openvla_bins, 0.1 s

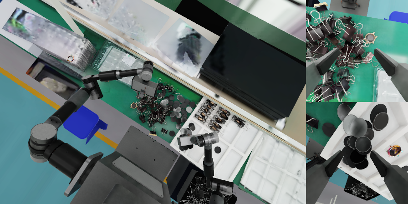R 220 232 1072, 1 17 99, 99 -15 2, 52. L -66 -26 1107, -14 55 82, -92 -37 9, 64. Camera 1190, -1 -17 -99

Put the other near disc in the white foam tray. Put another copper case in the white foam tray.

116 124 128 128 127 120 159 109 116 133 128 127 129 200
